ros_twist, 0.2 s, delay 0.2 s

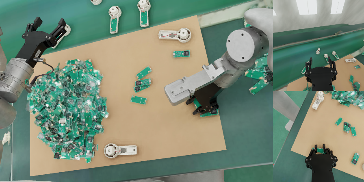R 289 -148 18, -31 48 -82, 83 56 1, 26. L 458 210 199, 95 -16 -29, -15 -99 3, 71. Camera 147 -198 701, 24 29 -93, 8 -96 -28

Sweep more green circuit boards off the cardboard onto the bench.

right_twist: {linear: {x: 0.067, y: -0.142, z: -0.006}, angular: {x: 0.02, y: 0.00, z: 0.07}}
right_gripper: {position: 0.025}
left_twist: {linear: {x: 0.000, y: 0.000, z: 0.000}, angular: {x: 0.00, y: 0.00, z: 0.00}}
left_gripper: {position: 0.071}
